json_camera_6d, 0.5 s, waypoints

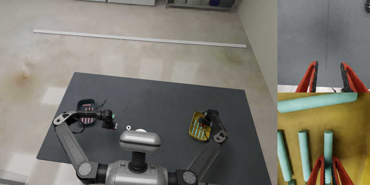R 549 290 1438, -2 56 83, 90 37 -23, 9. L -211 280 1248, -3 56 83, 99 11 -4, 30. Camera 1363, 2 -56 -83
{"right": {"position": [0.549, 0.290, 1.438], "rotation": [0.438, -0.741, 0.509, 0.899, 0.371, -0.234], "gripper": 0.009}, "left": {"position": [-0.211, 0.280, 1.248], "rotation": [0.112, -0.823, 0.556, 0.993, 0.107, -0.042], "gripper": 0.030}}

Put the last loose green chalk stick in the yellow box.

{"right": {"position": [0.549, 0.291, 1.438], "rotation": [0.436, -0.742, 0.510, 0.900, 0.369, -0.232], "gripper": 0.024}, "left": {"position": [-0.211, 0.280, 1.248], "rotation": [0.111, -0.823, 0.556, 0.994, 0.106, -0.041], "gripper": 0.030}}
